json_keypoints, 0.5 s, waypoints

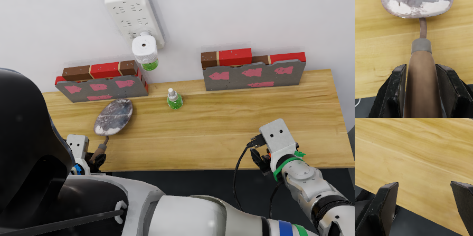R 219 -248 91, 64 35 -68, 47 -88 -1, 55. L 184 192 58, 65 -2 -76, -4 -100 -1, 31. Camera -17 -189 717, 43 22 -88, 11 -97 -20
{"right": {"points": [142.0, -290.3, 172.6, 201.3, -215.1, 91.1, 237.0, -281.2, 90.6]}, "left": {"points": [106.7, 194.5, 149.5, 183.4, 166.7, 57.9, 185.5, 217.5, 58.4]}}

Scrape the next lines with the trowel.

{"right": {"points": [142.0, -290.3, 172.5, 201.2, -215.0, 90.9, 237.1, -281.8, 90.6]}, "left": {"points": [91.7, 191.9, 145.1, 164.3, 179.1, 50.0, 165.3, 199.0, 50.1]}}
